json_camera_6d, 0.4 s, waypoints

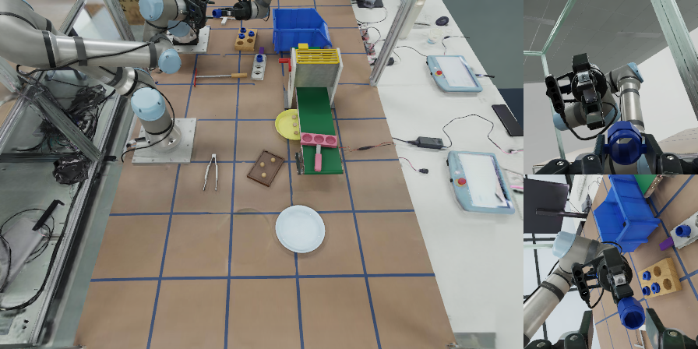R -209 -676 1119, 51 -43 74, -24 76 60, 50. L -183 -718 1212, -62 44 -65, -78 -35 51, 40. Camera 998, -1 -50 -87
{"right": {"position": [-0.209, -0.676, 1.119], "rotation": [0.823, 0.489, -0.289, -0.240, 0.761, 0.602], "gripper": 0.050}, "left": {"position": [-0.183, -0.718, 1.212], "rotation": [0.001, -0.826, -0.564, -0.782, -0.352, 0.514], "gripper": 0.040}}

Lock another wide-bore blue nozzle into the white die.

{"right": {"position": [-0.209, -0.676, 1.119], "rotation": [0.823, 0.489, -0.289, -0.241, 0.761, 0.602], "gripper": 0.050}, "left": {"position": [-0.165, -0.715, 1.185], "rotation": [0.260, -0.765, -0.589, -0.822, -0.496, 0.281], "gripper": 0.000}}
